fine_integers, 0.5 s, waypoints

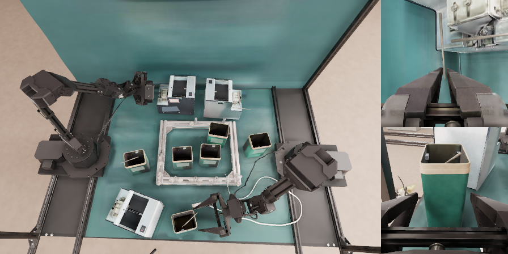R -247 -33 83, -24 97 -9, 97 24 -1, 69. L 346 207 85, 59 -53 -61, -71 2 -70, 4. Camera -315 4 979, 45 1 -89, 4 -100 1
-24709,-3268,8313,-10880,-13795,-9831,6920,34564,20722,8473,-16470,21155,-12987,392

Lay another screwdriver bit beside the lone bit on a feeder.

-25289,-370,7181,-10982,-13913,-9828,6976,33939,20681,9089,-16390,21244,-12998,1406
